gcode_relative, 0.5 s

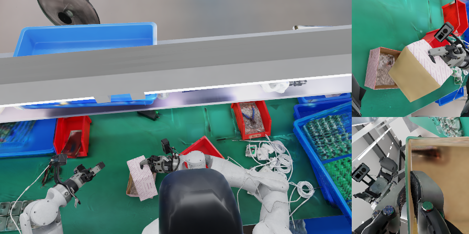R 362 162 254, 19 96 -20, -50 -8 -86, 3. L 344 333 363, 70 -53 -48, -9 -73 67, 120. Camera 69 24 1305, 43 -3 -90, -10 -100 -1

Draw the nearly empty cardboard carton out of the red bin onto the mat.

T1 G91 G1 X-10.4 Y-20.9 Z-28.9 A12.9 B6.8 C-11.0 S0.0
